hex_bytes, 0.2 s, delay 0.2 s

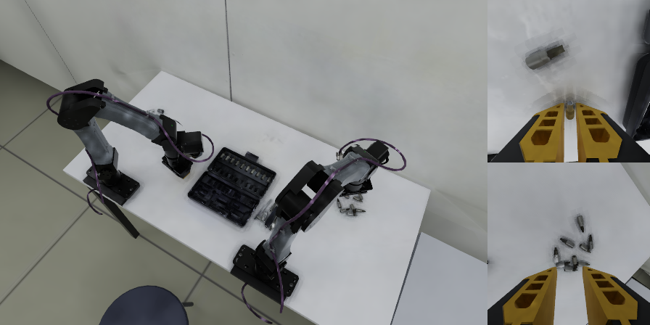R 344 953 477, 16 98 14, 98 -17 9, 30. L -227 1021 584, 1 100 0, 76 -1 -65, 11. Camera 1035, 0 85 52, 100 0 0

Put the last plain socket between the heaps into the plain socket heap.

9585E679A8187FF6F2AA78D366E6B78067ED894FFF
